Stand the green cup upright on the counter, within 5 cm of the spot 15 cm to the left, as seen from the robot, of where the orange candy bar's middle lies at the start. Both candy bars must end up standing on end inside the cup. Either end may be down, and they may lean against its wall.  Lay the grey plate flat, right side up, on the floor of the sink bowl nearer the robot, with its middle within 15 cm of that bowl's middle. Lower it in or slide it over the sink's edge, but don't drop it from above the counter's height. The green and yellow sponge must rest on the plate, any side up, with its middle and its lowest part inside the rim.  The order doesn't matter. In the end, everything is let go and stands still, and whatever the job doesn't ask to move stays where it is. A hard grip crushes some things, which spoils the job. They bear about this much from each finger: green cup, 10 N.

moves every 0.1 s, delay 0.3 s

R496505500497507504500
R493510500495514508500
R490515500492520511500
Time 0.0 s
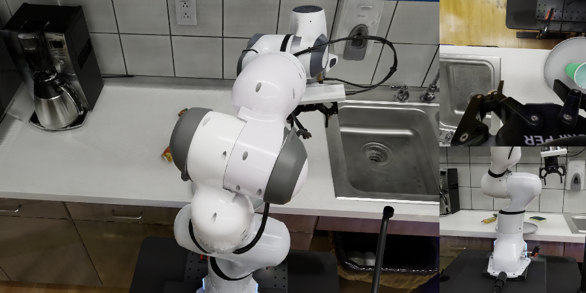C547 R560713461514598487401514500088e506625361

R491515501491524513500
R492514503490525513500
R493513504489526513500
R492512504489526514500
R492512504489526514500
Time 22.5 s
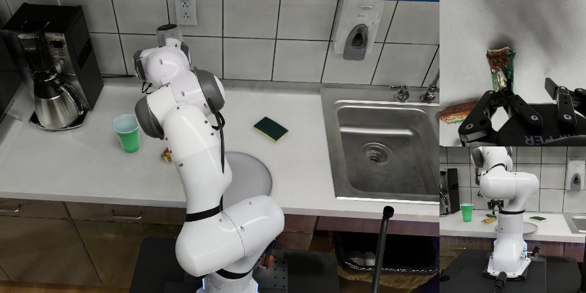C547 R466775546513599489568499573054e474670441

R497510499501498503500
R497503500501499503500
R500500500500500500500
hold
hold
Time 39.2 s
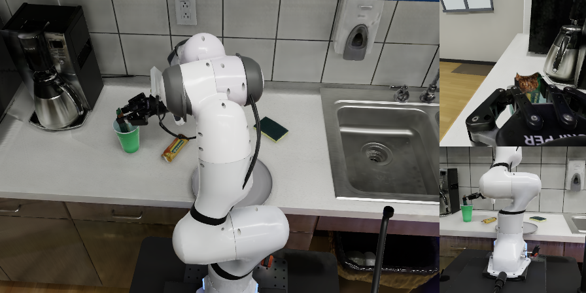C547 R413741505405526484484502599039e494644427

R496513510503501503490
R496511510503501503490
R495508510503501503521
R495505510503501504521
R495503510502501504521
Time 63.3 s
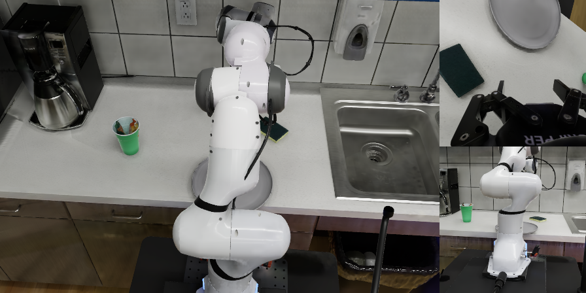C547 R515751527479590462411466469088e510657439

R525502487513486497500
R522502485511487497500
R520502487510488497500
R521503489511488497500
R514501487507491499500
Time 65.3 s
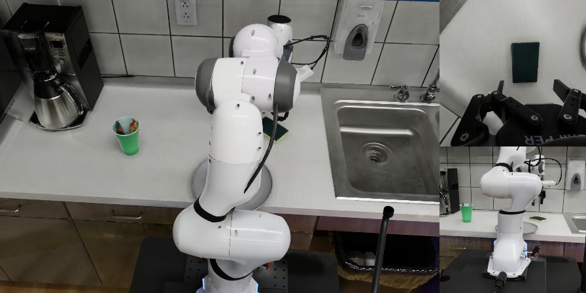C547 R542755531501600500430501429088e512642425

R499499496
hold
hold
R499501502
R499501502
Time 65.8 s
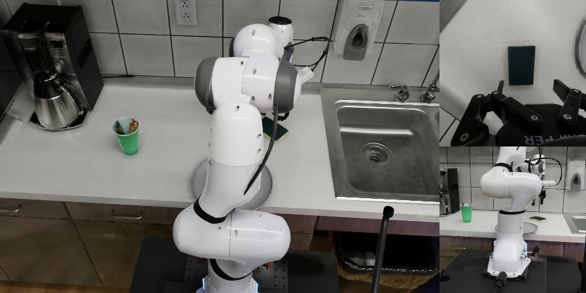C547 R542755528501600500430500429088e512641423

R499501502
R499501502
R499501502
R499501502
R499501502
R500501502
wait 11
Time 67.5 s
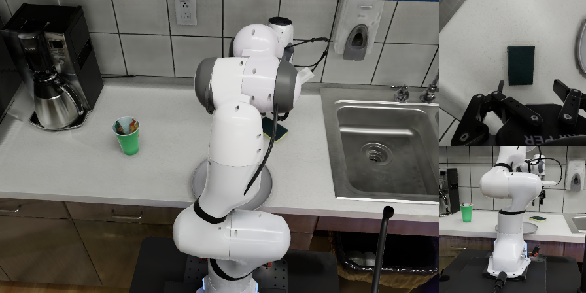C547 R542755528501600500430500429088e512641423

R501515500499499500500
R502530499499498500500
R504539499
R504543499500498500500
R504540498
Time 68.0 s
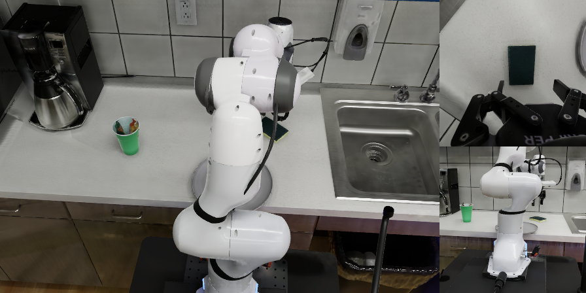C547 R542757529501600499431500428088e512642425

R503534497
R502525496500499501500
R501519496
R500515496
R499512497
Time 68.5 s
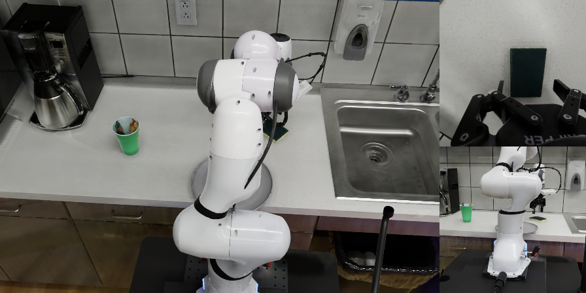C547 R543772529502600499432500427088e513647430

R498511497
R498510497
R498509497
R497509498
R497509498
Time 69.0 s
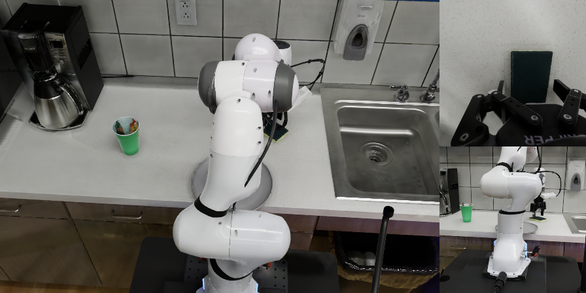C547 R544777529502600498432500426088e513649433

R497506498501500502462
R497504498501500502462
R497501498501500502465
R497500498501500502475
R497500497501500502484
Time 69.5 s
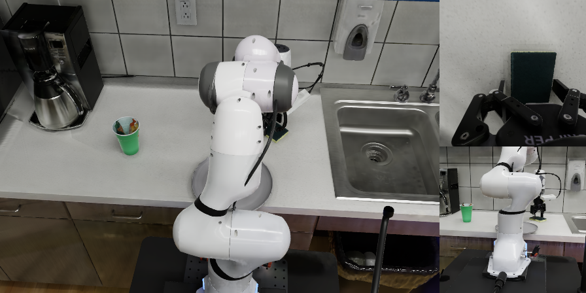C547 R544780529502600498432500426076e513651434

R497500497501500501486
R497500497501500501486
R498499496500500500486
R498498496
R498499496
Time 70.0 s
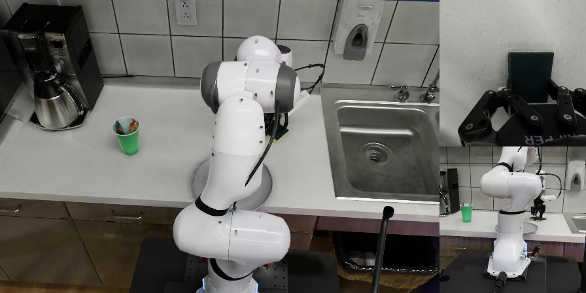C547 R544780529500600499432500426064e514651434

R498499496
R499499497
R500499498
hold
hold
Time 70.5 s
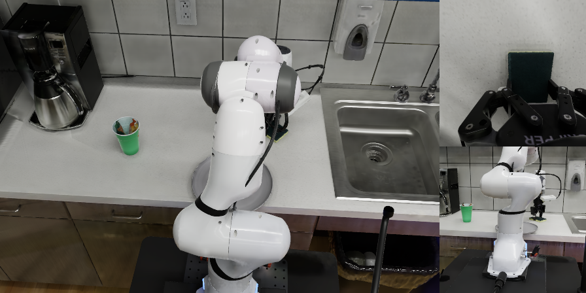C547 R543780529500600500432500426064e514650433

hold
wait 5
R501477499
R500454498
R492453484500507500490
R484459470499512500490
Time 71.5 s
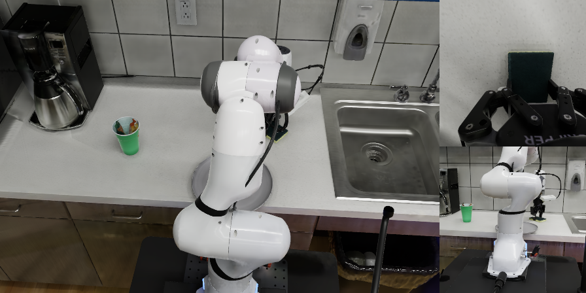C547 R543779528500600500433500426064e514648431

R480474463499513501490
R476488455498514501490
R476496452498516500490
R476499452499518500490
R482499463501514499490
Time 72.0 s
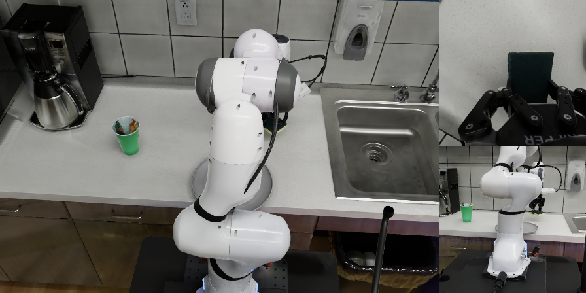C547 R539766522500600500425500434064e512641423

R482498464501514499490
R481497463502515499490
R479497459502517499490
R482497467502514500490
R481496465502514500490
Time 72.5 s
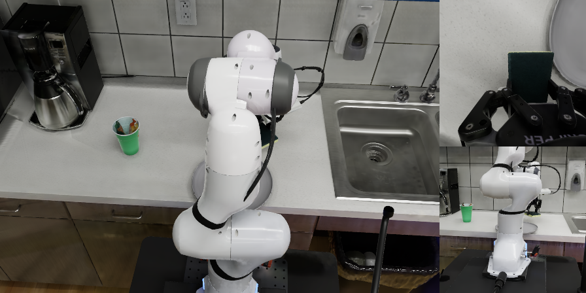C547 R531767507500600498414499449064e509634413

R481496464502515500490
R479496460502517499490
R483496468502514499490
R482495467502514500490
R481495465502515500490
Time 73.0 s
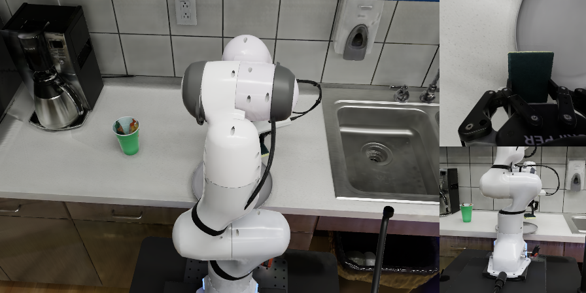C547 R523767493500600498406499465064e507629403

R479496462502517500490
R483496469502514500490
R481497468503514500490
R480497468503515500490
R479499467502515499490
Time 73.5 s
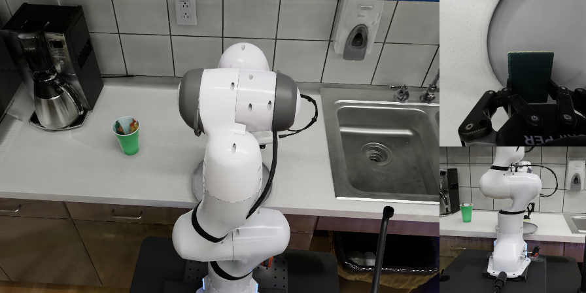C547 R516768480500600497401499483064e506626393

R482498474502512499490
R488505484502508500490
R493510493503506500490
R497515498502504500490
R497516501501503500490
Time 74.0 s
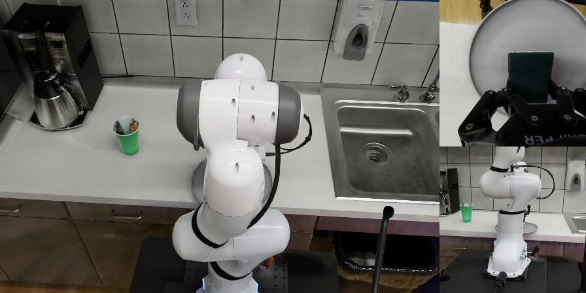C547 R509769468500600497400500498064e506624385

R497516503
R497514505
R497514506501503500490
R497513506501503500490
R496513506
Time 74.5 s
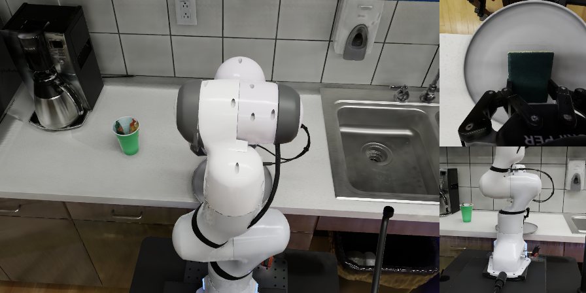C547 R509773466500600498400500500064e506624385

R496511505
R496508506501502501524
R497506506501502501524
R497504506501502501524
R497503506501502501516
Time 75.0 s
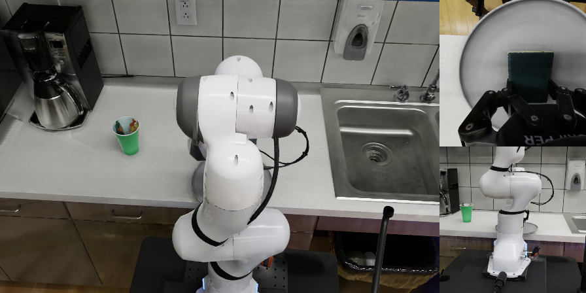C547 R509777465501600499400501501064e506625389

R497502506500502501507
R497502506
R497502506
R498502506
R500501506
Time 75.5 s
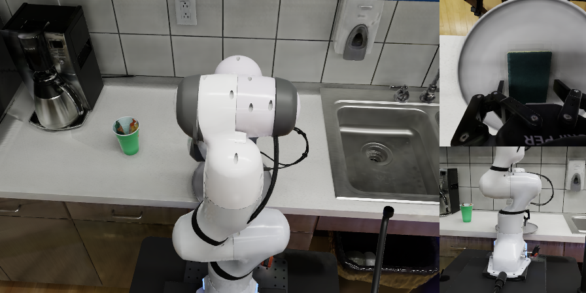C547 R508777465500600499400500502088e505625390

R500501504
R501500503
hold
hold
hold
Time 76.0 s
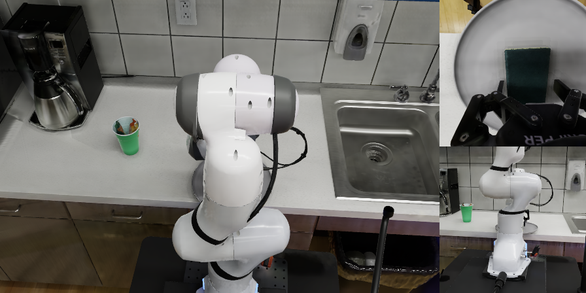C547 R508778467500600499400500503088e505625391

R500499498
R500499498
R500499498
R500499498
R500499498
R500499498
R500499498
R500499498
R500499498
R500499498
R500499498
R500499498
R500499498
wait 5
R503480499
R505461499501501500500
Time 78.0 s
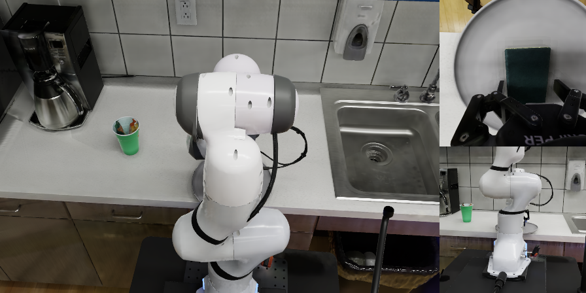C547 R508778467500600499400500502088e505625390

R519458496502505503460
R533462493503508505460
R538474490502509505460
R542485486502510507460
R542491485501510507463
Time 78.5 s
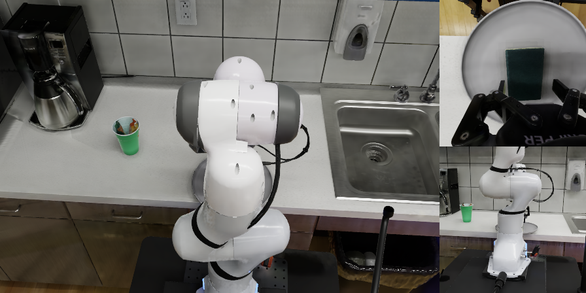C547 R510768466497600499400497505076e507624382

R541494486501510507473
R532496490501508505482
R527496492501507505491
R523497494501506504500
R522497494501506504500
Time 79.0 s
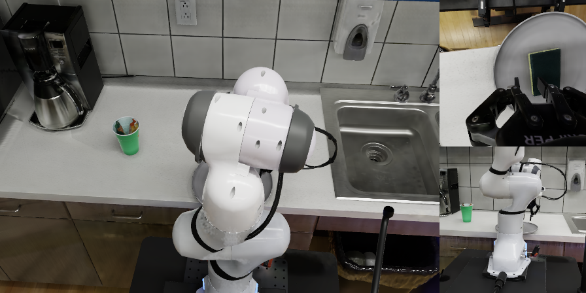C547 R525763461489599502402489517030e510624372

R522497495501506503500
R520498497501505503500
R518498498501504502500
R516498499500504502500
R516498499500504501500
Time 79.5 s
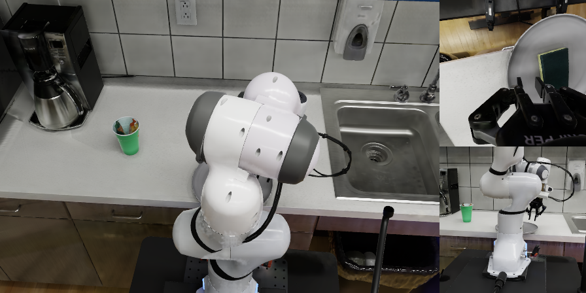C547 R532762458484599504404484523030e511624369

R516498500500504501500
R516497501500503501500
R514498501
R512498503
R511498503
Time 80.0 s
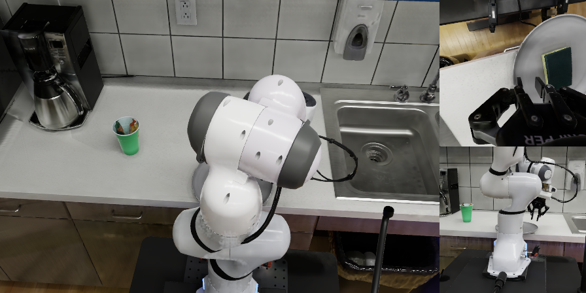C547 R534762457482598504405481526030e512624368

R510498503
R510499503
R510499503
R508499503
R506501502
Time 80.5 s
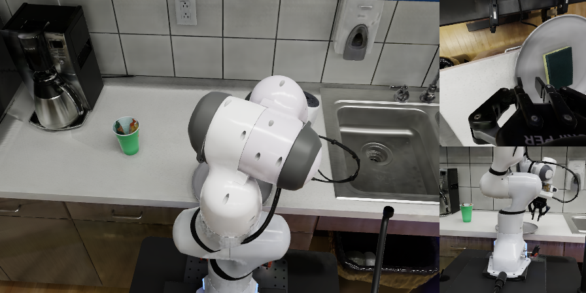C547 R535762457481598505406481527030e512624368

R504502502
R502503501
R501503500
R500502500
hold
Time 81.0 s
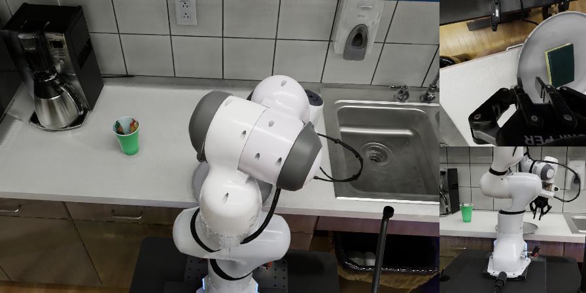C547 R537761457482598505406481528030e512624368

hold
hold
hold
R499514499
R499529497
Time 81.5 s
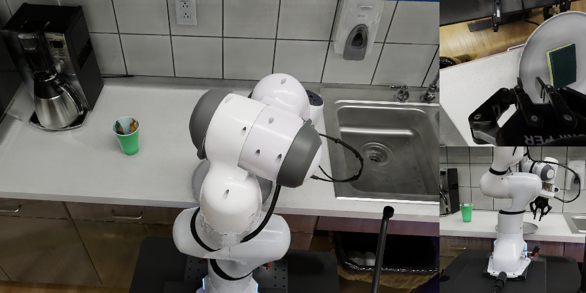C547 R538762457482598504406481528030e512624371

R500535497
R501540497
R502540498
R502531499
R503523499
R504513500501500497478
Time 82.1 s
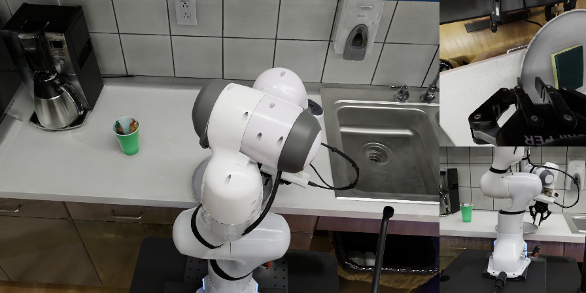C547 R537771457479598504406479528030e513624378

R504506501502500498478
R504502502502500498480
R503501502502501498490
R503501502
R502501502
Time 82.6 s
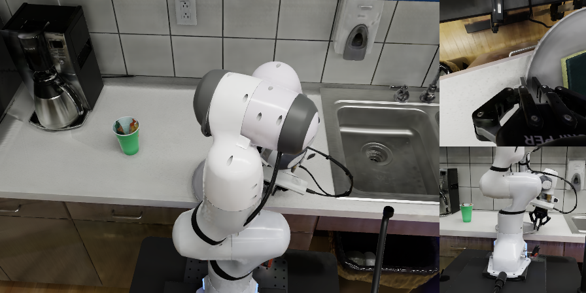C547 R537777456480598503406480528009e513625386

hold
hold
R499502498
R499501498
R499501498
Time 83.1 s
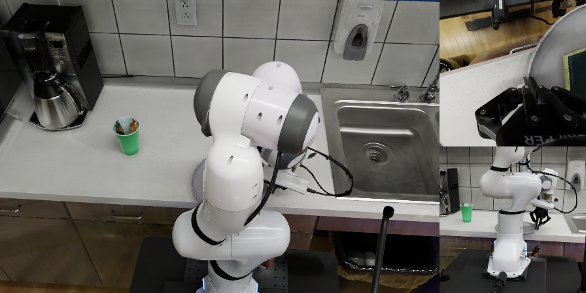C547 R538776457481598505406481527008e513625386

R499500499500500500492
R499499500500500500492
R500499500500500500494
hold
hold
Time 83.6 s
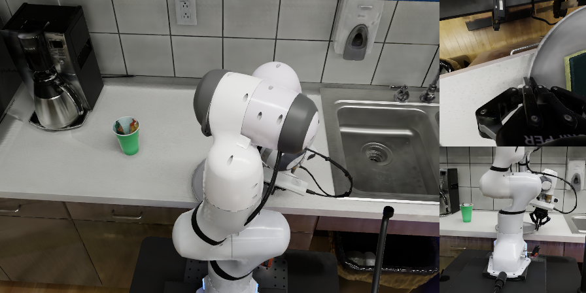C547 R538777456482598505406481528004e513625386

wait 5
R500484501500500502496
R500469502501500504496
R500455502502500506496
R500444502502501507496
R501454501502501506496
R500468500501500504496
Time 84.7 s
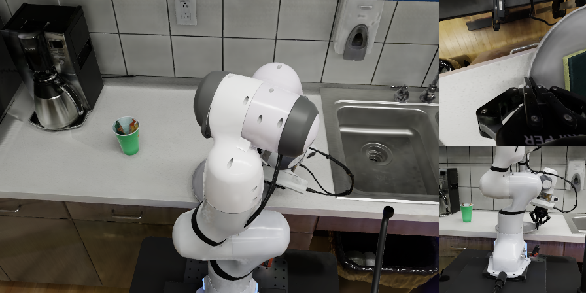C547 R538773457481598505406480527004e513625382

R499483498
R499492497
R500496496
R500496496
R501496498
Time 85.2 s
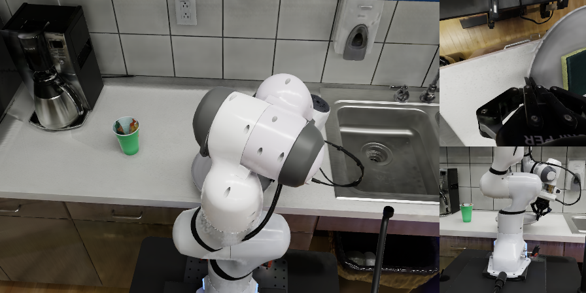C547 R538763458477597508407475527004e513624370

R502495500
R501496502
R501497502
hold
hold
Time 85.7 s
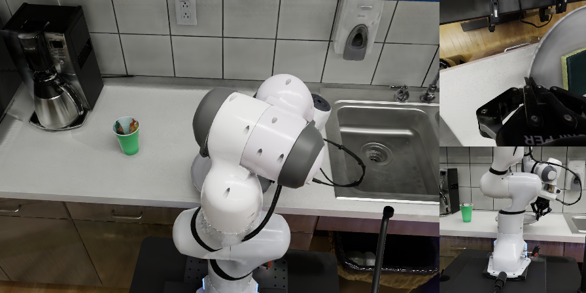C547 R538762457476597506407475527004e513624370

hold
hold
hold
hold
R514501504500506500497
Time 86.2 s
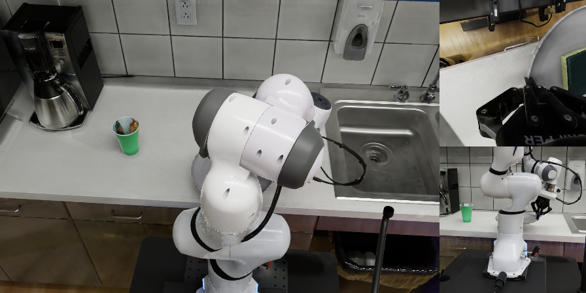C547 R538761457476597506407475527004e513624370

R529501508500512500497
R537501511500515500497
R544503513500518500497
R547505515500519500497
R545506516500518500497
R547507517500519500497
R549508518500519500497
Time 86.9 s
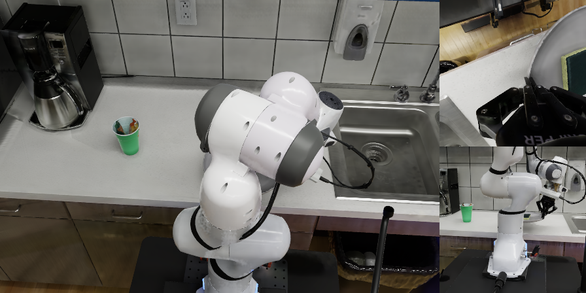C547 R549760459477597511413475542004e514624373

R547508516500518499497
R549508516500519499497
R551508517499520499497
R548508516500518499497
R551508516499519498497
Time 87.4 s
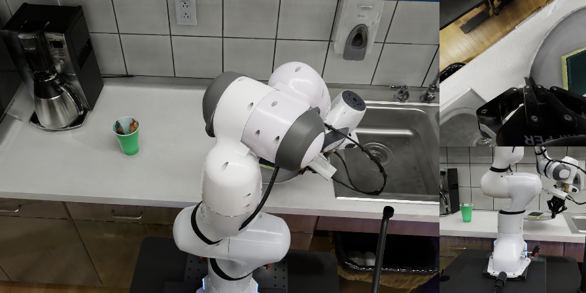C547 R564760464479597516425474561004e516625382

R552508516499519499497
R549508515499518499497
R550508516499519499497
R551508515499519499497
R548507514499518500497
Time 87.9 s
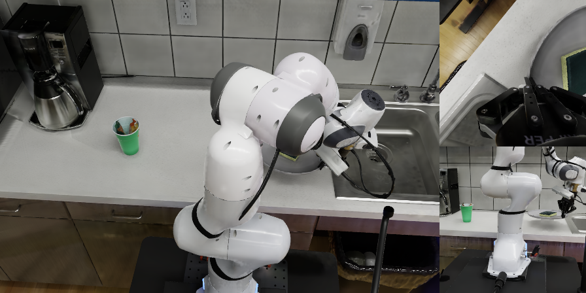C547 R580760469484597520441474576004e519627392

R550507514499518500497
R552507515499519500497
R549507514499518499497
R550507515499519499497
R552508515499519500497
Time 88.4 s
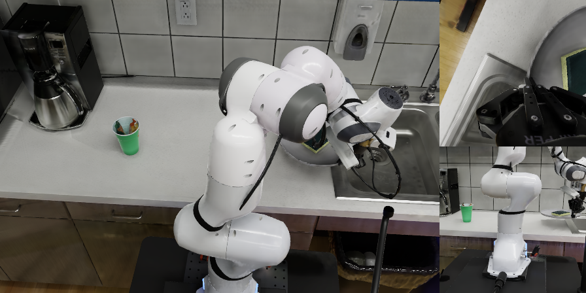C547 R596760473489597523460474588004e523631402

R549507514500518500497
R552508514500519499497
R553508515499519499497
R550508514499518499497
R552509515499518499497
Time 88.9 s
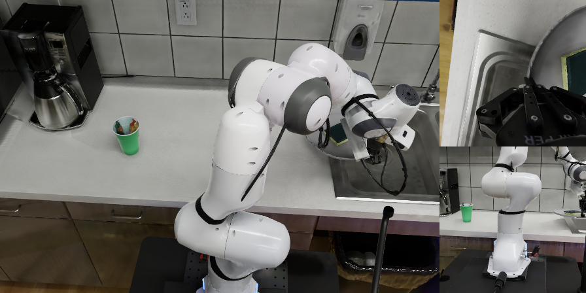C547 R612760477494597525481474595004e527636411

R553510516499519499497
R548511514500517499497
R548518514500516499497
R547526513500516499497
R537524511499512499497
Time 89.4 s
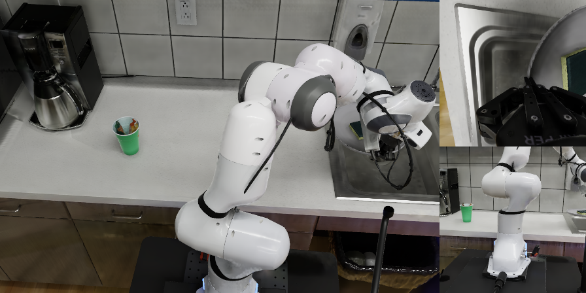C547 R628760482500597525503475597004e533644419

R532533510499510499497
R528540511500509499497
R523536510501507499497
R520542508501505498497
R518546506501504497497
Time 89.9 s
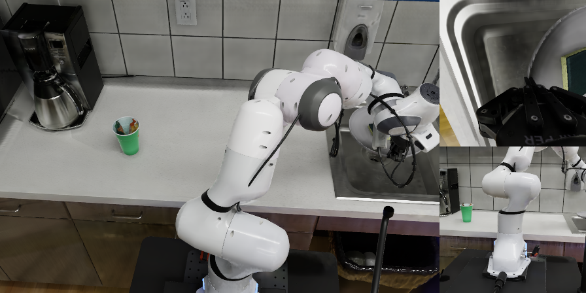C547 R638768484503597524518476595004e538652425

R517548505501503497497
R515552504500502496497
R515554504501501496497
R515553503501500495497
R514543503501499495497
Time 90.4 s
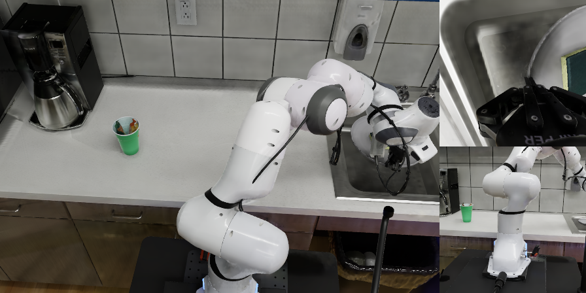C547 R640782485501597524524477594004e544661430

R514538501501499495497
R514532502501499495497
R514529502502499495497
R513526501501499495497
R513524500501498495497
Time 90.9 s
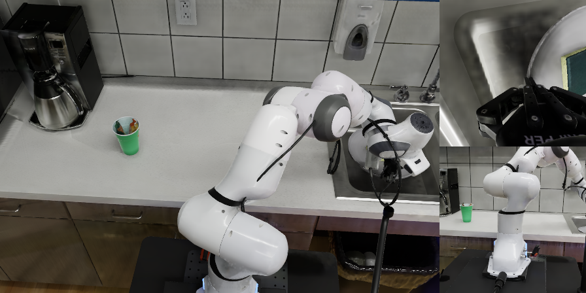C547 R640797486501597523525477594004e548670433

R512521500501498495497
R512519500501499495497
R512518500501499495497
R511518500501499495497
R511518499502499495497
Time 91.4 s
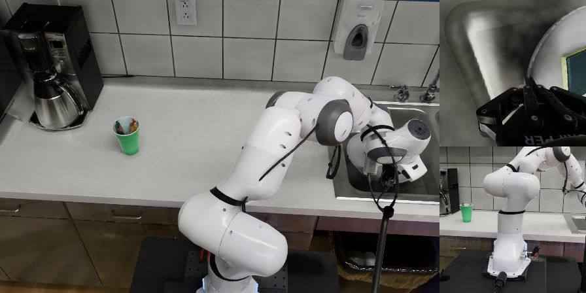C547 R641803486501597523524477594004e549674434

R511516499502499495497
R511513498501499495497
R511510498501499495497
R511508499501498495497
R510508499501498495497
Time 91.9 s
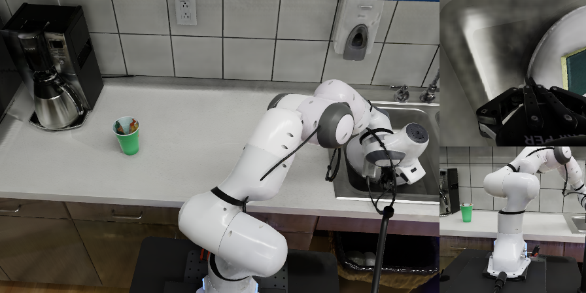C547 R641806486502597524525477594004e550676434

R510508498501499496497
R508508498500499497497
R506507498
R503503500
hold
